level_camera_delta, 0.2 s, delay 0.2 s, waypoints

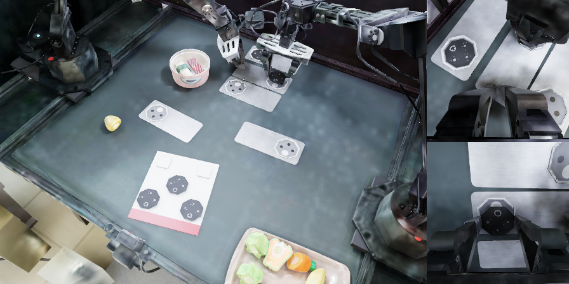R 185 658 724, -1 100 2, -88 -1 48, 46. L 85 661 776, 49 87 2, 5 0 -100, 10. Camera 683, 0 81 59, 100 0 0

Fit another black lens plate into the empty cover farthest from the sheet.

R501505496498499499496 L498509500501501502499
